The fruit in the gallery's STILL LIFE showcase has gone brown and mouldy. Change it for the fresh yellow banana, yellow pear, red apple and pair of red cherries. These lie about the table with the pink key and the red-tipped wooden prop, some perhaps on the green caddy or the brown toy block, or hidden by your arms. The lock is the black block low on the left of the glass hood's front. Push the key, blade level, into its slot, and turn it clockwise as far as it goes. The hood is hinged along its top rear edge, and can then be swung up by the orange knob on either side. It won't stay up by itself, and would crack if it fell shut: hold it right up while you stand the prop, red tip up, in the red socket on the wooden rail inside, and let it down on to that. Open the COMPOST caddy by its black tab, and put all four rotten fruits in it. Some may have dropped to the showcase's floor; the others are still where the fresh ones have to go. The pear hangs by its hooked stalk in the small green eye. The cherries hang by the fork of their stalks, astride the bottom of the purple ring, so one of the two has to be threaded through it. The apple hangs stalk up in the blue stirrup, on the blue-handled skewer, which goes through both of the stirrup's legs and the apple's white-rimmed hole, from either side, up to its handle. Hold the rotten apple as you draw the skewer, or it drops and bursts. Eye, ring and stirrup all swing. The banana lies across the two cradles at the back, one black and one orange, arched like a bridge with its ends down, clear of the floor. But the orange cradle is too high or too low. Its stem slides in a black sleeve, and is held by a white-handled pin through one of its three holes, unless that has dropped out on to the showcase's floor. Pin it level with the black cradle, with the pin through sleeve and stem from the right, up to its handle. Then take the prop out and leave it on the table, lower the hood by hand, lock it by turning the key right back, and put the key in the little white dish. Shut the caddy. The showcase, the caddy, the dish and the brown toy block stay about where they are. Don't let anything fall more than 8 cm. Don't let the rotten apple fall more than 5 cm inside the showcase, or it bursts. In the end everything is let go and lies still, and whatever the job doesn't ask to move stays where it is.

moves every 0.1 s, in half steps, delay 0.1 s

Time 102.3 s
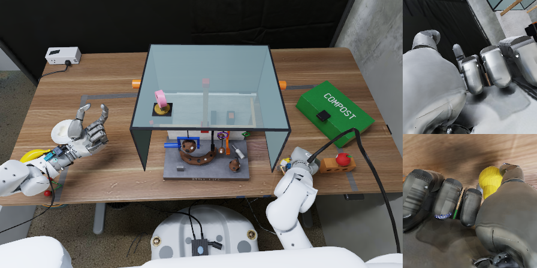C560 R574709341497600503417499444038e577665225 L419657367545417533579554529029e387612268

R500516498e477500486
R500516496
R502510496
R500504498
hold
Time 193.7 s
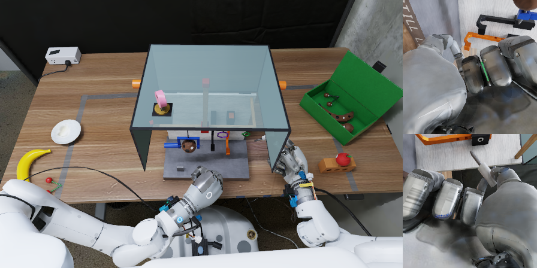C560 R551668347420473553476434429011e629626258 L506699329488549586576448540000e406632283

R482494529476512528492 L537504515529522516500
R480494529476512528492 L535506515529522516500
R478494531478510527492 L535506515529522514500e518510507
R478494533478510527492 L535506518529522514500e518510507
R478492533480510527492 L529514512525520514500
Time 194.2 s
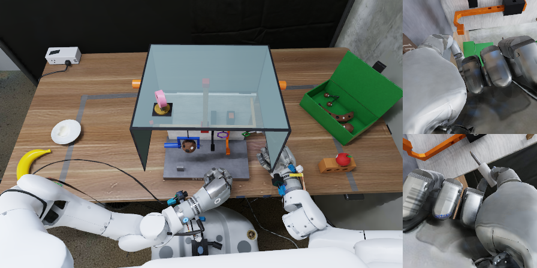C560 R547670354435469570489413451011e627628261 L516700333503521598588453507000e411634286

R480490529482508523492 L523516510521516514500
R484492525487506517492 L521510510517512509500
R489490515495504510492e494512502 L514504505510508505500
R489492511495504508492e494512500 L510504503508506505500
R491502509491504509492 L512506505510508505500
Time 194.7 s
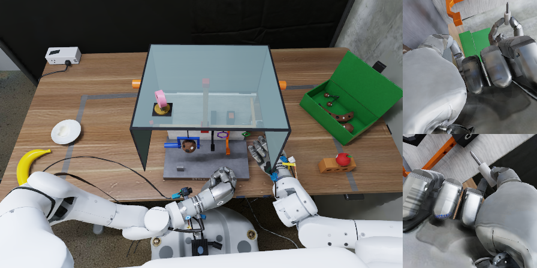C560 R544669359443469576498408461011e625631264 L519703335511509599591460494000e414635288

R489500511489504511492 L514508507512510505500
R489494515491504511492 L514506507512510505500
R489492517493504512492 L514508505512508505500
R493494512495502508492 L510504503508506505500
R498492506 L506502498
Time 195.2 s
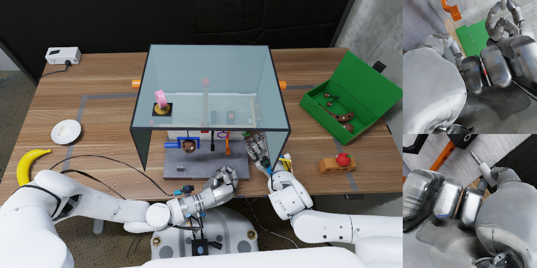C560 R542670362449471581506405469011e623633266 L522704336518500598592466483000e417636289

R500494504 L502500498
R500496502
R500496502
R500496502
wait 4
L499498516500498498500
L498496530
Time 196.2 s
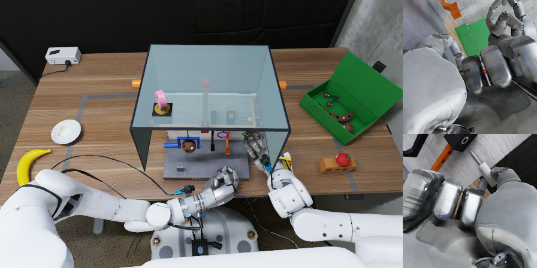C560 R542669362449470581506405469011e623633267 L522704336519500598592466482000e417636290

L498496528
L500496522
L500496522
L498496522
L499496518
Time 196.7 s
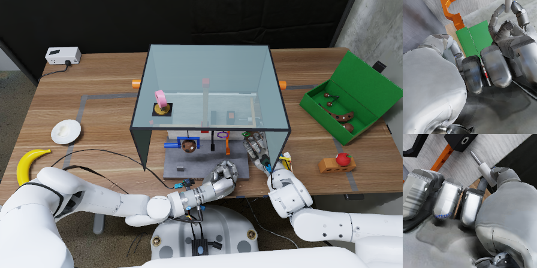C560 R542669362449470581506405469011e623633267 L522704342519500598592466483000e418636291

L499496516
L501496518
L501496518
L501498516
L499498508
